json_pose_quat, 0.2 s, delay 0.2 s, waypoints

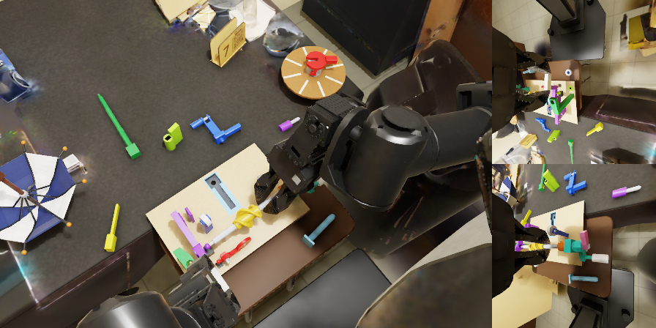R 318 10 73, 4 39 -92, -100 -3 -6, 11. L 247 157 103, 27 -28 -92, 96 2 27, 43. Camera 134 182 787, 35 -24 -91, -58 -82 0
{"right": {"position": [0.318, 0.010, 0.073], "rotation": [0.161, -0.709, 0.676, 0.122], "gripper": 0.011}, "left": {"position": [0.247, 0.157, 0.103], "rotation": [0.200, 0.700, 0.686, -0.003], "gripper": 0.043}}

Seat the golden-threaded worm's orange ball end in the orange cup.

{"right": {"rotation": [0.161, -0.708, 0.677, 0.121], "gripper": 0.000}, "left": {"rotation": [0.198, 0.699, 0.687, -0.003], "gripper": 0.000}}
